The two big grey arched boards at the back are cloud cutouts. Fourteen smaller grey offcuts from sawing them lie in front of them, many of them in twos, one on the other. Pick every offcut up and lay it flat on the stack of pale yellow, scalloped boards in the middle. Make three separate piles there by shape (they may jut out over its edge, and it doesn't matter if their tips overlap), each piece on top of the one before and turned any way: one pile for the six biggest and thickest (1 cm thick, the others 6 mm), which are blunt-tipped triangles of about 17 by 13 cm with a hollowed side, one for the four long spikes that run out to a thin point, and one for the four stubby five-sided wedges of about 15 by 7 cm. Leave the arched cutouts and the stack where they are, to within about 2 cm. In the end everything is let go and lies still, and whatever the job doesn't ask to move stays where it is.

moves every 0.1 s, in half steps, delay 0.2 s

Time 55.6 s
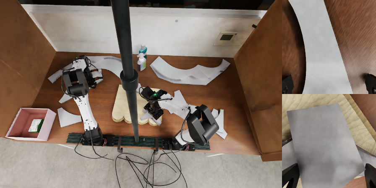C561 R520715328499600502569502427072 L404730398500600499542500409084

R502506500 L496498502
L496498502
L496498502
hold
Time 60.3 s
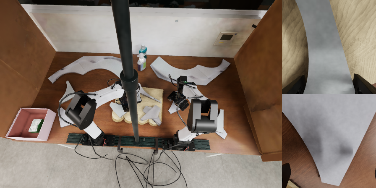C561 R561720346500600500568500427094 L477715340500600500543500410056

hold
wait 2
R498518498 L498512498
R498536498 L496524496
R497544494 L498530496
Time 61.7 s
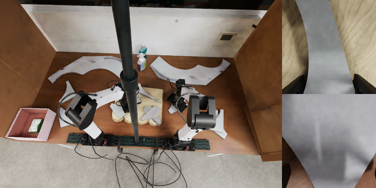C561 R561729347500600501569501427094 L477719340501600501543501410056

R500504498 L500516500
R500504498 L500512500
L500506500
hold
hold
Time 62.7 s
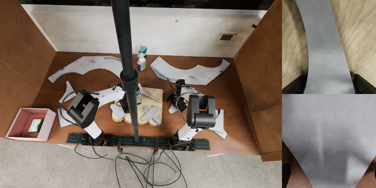C561 R561729346500600500569500427094 L477721340500600500543500410056

R498500502502500502460 L500500500500500500524
R496502502502500502460
R497466514506500501460 L507470507506500497500
R498430526512500501460 L513440515509500493500
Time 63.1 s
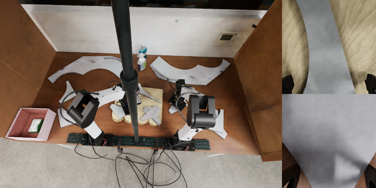C561 R562729346501600500569499427072 L477721340500600500543500410084

R478388526514500501490 L498416518511486493500
R459356532520500500490 L486400521513472489500
R416350530522500500490 L447428511509448493500
R383358521520502502490 L416460502504428498500
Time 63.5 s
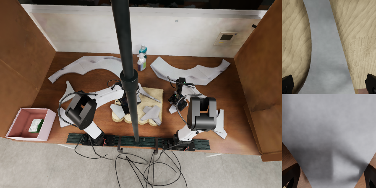C561 R559718345500600497570498429072 L475713340500600500546500411084

R354404509514504503490 L391484496502410498511
R342444503510508503490 L376496489498400498511
R334468489506512503490 L373496492500394498506
R333482479502514502490 L375494491502392498500
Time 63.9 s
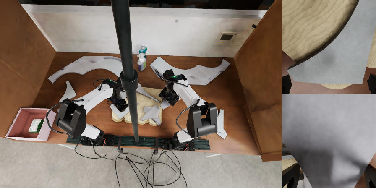C561 R536703345499600502577502436072 L458709340500600502579501439095

R333482471502514504490 L376494487502392498500
R332480467503514506490 L378494483500392498500
R330476465503514508490 L378496479500392498500
R328472464503514508490 L379496475500394498500
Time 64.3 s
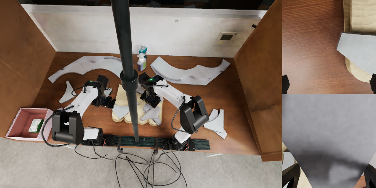C561 R507703340499600500579501439072 L436709340500600503600500495095

R326478462505514510490 L377492475502394500500
R326488462505512510490 L374488480502396500500
R346504468505512510490 L371488474502394502500
R365516476505510510490 L369486474504394504500
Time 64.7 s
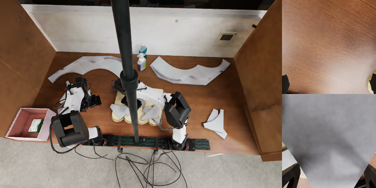C561 R478703333496600500580503440072 L414709335499600502585500553095

R428536479502510498490 L368496466505392506500
R472550480501510490490 L368506464505390508500
R495532488501510492490 L394534460500400502500
R498512496504508498490 L420552457498412498500
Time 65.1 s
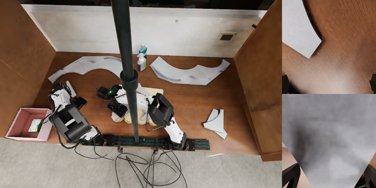C561 R464711327498600498580500440071 L394711328499600501540500591095

R500500500506506497490 L449548469498444498500
R500498500504506498490 L472542475498468496500
R500496500506504497490 L491524485498486496500
R500496500506504497490 L497510490498494498500
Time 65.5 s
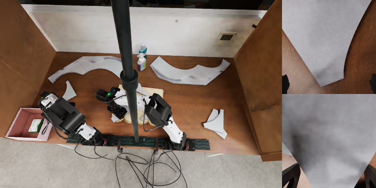C561 R464712327499600498579500438071 L383719324499600501506499600095

L501504492
R500496504 L499502494
R500496504 L501502494
R498496504 L499502494
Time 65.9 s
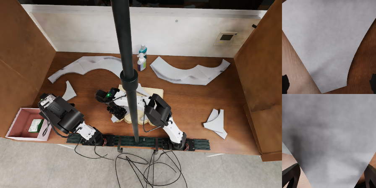C561 R463712327500600500578500437071 L383721323500600500504500600095

R498496502 L499500494
R496496502 L500500496
R496496500
R496496500
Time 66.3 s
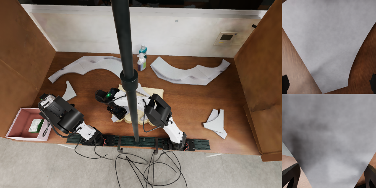C561 R464712327500600501577500437071 L383721323500600500504500600095

R496496500
R496496500
R498498500
hold
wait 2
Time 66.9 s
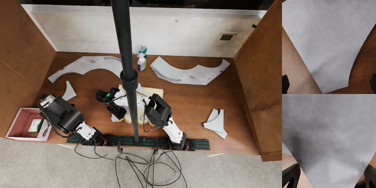C561 R463712327500600501577501437071 L383721323500600500503500600095

R500514500 L500516498
R502526500 L502534496
R504536500 L503544494
R510544497 L505546493
R512542497495500494490 L504536496
R510536497495500494490 L500526498
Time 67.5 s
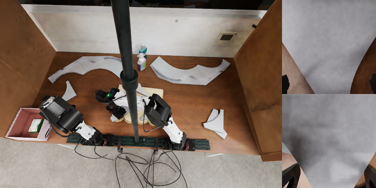C561 R462713328498600502577503437071 L383726323499600501503499600095

R510528497 L500514498
R510524497 L500510498
R510520497 L500506496
R512520497 L500506498
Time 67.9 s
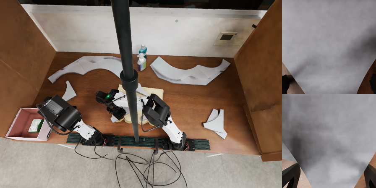C561 R462716328499600501577502437071 L383729323499600501503499600095

R512520497 L500506498
R512520497 L502506498
R510516497 L500504498
R506510497
R502504498
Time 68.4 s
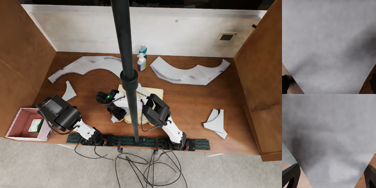C561 R463718327500600501577501437071 L383729322500600500503500600095

hold
hold
hold
R500500498500498500524 L500502500500500500460
R500502500500498500524 L500502500500500500460
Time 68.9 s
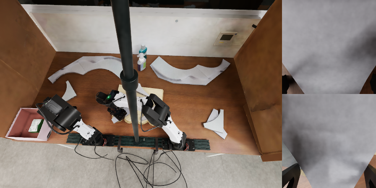C561 R463718327500600500577500437071 L383730322500600500503500600095

R500502500500498500521 L502502498498500498460
L502502498500500498460
R494466503502500504500 L490466505502500504460
R489430507505500510500 L481430512505500508490
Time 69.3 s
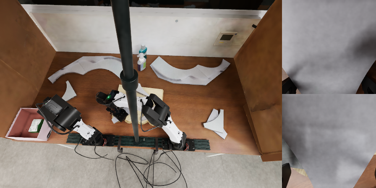C561 R463718327500600500578500437094 L383729322500600501503499600075

R519418514505502508500 L504388526507504509490
R546410524505502508500 L522358542511506515490
R591418530505502508500 L566354558516510517490
R624436533505500510500 L600368565517512514490
